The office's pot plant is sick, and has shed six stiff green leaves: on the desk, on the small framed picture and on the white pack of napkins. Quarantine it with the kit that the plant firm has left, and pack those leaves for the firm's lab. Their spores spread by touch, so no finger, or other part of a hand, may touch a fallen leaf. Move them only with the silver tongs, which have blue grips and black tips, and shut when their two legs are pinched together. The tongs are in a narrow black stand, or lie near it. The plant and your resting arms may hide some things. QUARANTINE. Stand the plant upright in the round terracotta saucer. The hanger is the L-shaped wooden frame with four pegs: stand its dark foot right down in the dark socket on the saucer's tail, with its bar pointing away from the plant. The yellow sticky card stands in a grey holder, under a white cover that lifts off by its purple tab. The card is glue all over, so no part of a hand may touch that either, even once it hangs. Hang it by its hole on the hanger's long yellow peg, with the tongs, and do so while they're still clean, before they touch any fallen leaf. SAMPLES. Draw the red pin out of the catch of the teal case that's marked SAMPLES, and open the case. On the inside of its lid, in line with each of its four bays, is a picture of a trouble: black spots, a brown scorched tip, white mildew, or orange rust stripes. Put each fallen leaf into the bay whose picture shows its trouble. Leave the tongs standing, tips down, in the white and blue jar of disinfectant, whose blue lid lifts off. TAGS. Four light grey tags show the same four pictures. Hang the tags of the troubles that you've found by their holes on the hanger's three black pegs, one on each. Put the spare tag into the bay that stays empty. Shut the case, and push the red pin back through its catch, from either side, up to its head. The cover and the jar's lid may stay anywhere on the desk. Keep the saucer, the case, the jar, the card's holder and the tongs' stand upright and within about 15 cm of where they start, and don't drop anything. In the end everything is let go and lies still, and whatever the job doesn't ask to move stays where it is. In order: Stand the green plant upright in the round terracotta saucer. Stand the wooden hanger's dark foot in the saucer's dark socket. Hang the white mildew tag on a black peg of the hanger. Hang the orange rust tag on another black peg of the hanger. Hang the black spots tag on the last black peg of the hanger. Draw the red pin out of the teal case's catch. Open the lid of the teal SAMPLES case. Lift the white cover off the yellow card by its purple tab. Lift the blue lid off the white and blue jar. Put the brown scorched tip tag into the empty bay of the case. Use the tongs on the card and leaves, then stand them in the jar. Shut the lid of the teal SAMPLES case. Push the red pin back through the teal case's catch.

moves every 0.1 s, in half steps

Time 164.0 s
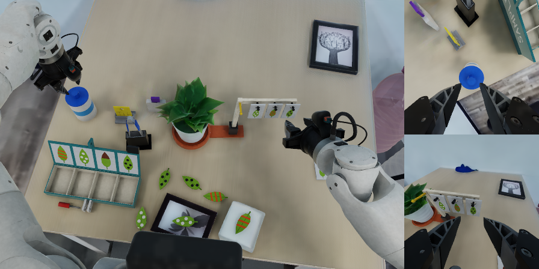C564 R560703356479560577597506521045e609662237 L407712388500600501441501420037e404627310

L500506496
L500504498
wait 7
L500512500
L500522502
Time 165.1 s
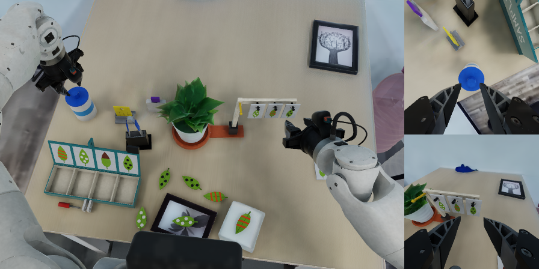C564 R560703356479560577597506521045e609662237 L407714388500600501440501420037e405628311

L498518500
L498514500498500500500
L498516500
L498512500
